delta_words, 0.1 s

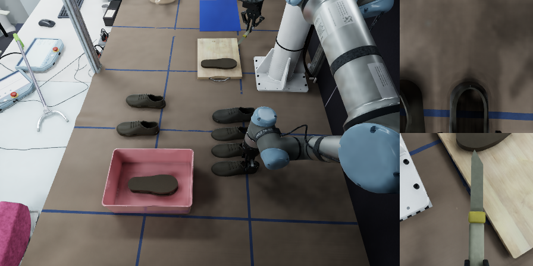R 276 931 1366, -13 97 -22, -87 0 50, 17. L 182 986 536, -7 100 0, 1 0 -100, 60. Camera 1031, 0 82 57, 100 1 0

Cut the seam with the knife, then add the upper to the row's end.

R right 0 tipaway 0 close 17 L up 18 tipaway 0 open 23
